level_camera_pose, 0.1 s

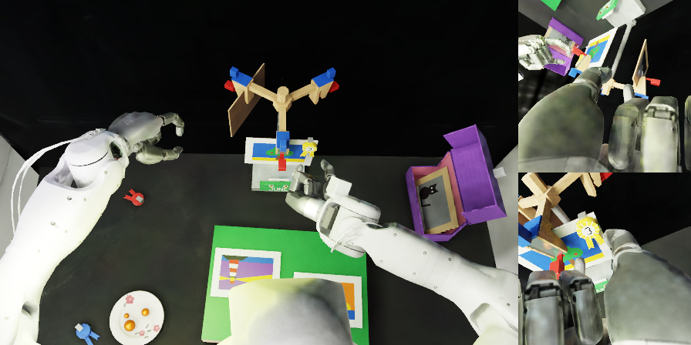R 116 965 499, 4 8 100, 92 -40 0, 43, tips -51 -71 200, -46 -121 200, -22 -77 99, -1 -79 92, 17 -86 81. L -182 891 521, 51 84 15, -6 -14 99, 27, tips -45 80 195, -44 115 196, -20 76 100, 0 78 94, 19 84 83. Camera 1232, 0 90 45, 100 1 0
R529741375504508600592460500043t500500500i500500500m500500500r500500500l500500500 L454723380551584515494486599027t500500500i500500500m500500500r500500500l500500500

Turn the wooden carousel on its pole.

R530741369504508600592460499045t500499500i500501500 L454723380551585515494486599028
